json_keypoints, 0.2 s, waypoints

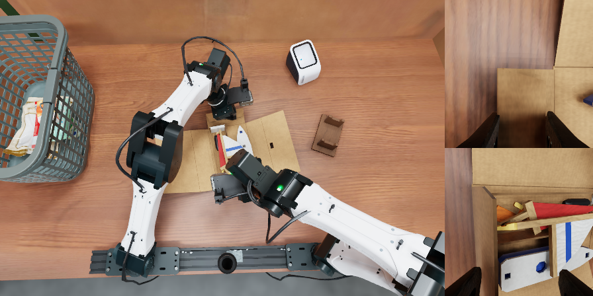R 219 -25 97, 38 25 -89, 90 14 42, 54. L 443 -11 32, -1 -43 -90, -99 -15 8, 31. Camera 60 30 793, 33 -1 -95, -3 -100 0
{"right": {"points": [173.4, -54.4, 203.7, 186.1, -30.1, 81.1, 252.6, -19.6, 112.5]}, "left": {"points": [444.1, 40.9, 139.9, 417.9, -14.7, 33.7, 468.2, -7.0, 29.5]}}

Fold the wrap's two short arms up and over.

{"right": {"points": [180.4, -53.7, 204.7, 193.3, -29.4, 82.2, 259.4, -19.1, 113.5]}, "left": {"points": [443.9, 41.0, 140.0, 420.0, -14.2, 33.6, 465.7, -7.1, 29.8]}}
